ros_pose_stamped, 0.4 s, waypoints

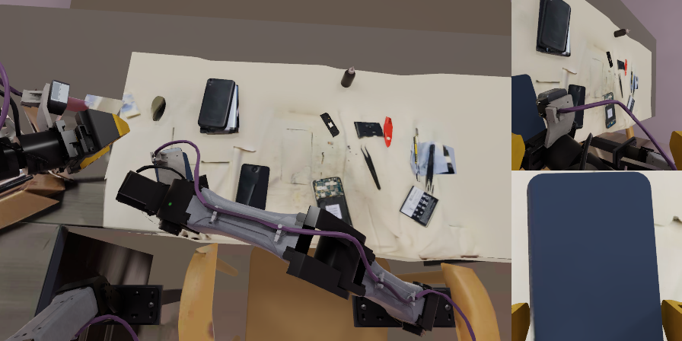R 244 181 42, 43 19 -88, 25 -96 -9, 81. L 273 245 273, 45 -70 -56, 2 -62 78, 92. Camera 45 4 823, 30 0 -95, 1 -100 0
right_pose: {position: {x: 0.2438, y: 0.1806, z: 0.0422}, orientation: {x: -0.964, y: -0.113, z: -0.231, w: 0.074}}
right_gripper: {position: 0.0814}
left_pose: {position: {x: 0.2727, y: 0.2446, z: 0.2731}, orientation: {x: 0.877, y: 0.109, z: 0.202, w: 0.422}}
left_gripper: {position: 0.0921}

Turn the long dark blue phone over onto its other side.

right_pose: {position: {x: 0.2437, y: 0.1663, z: 0.0134}, orientation: {x: -0.965, y: -0.124, z: -0.227, w: 0.031}}
right_gripper: {position: 0.0653}
left_pose: {position: {x: 0.2735, y: 0.2448, z: 0.2742}, orientation: {x: 0.877, y: 0.107, z: 0.206, w: 0.421}}
left_gripper: {position: 0.0930}
